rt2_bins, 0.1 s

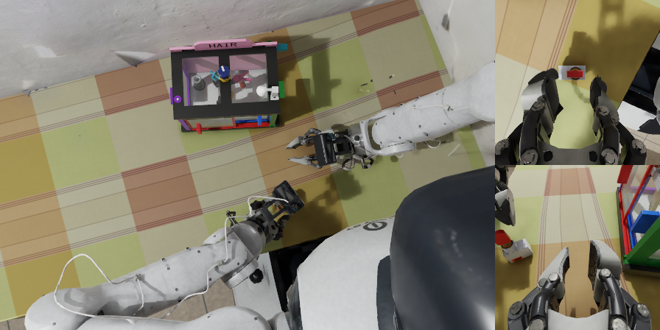R 303 48 81, 6 96 -26, 100 -6 2, 23. L 178 111 74, 24 -52 -82, -91 -42 0, 36. Camera 209 171 1185, 8 -1 -100, -25 -97 -1

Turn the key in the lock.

0 139 126 132 136 130 115 209 130 126 124 128 128 128 177
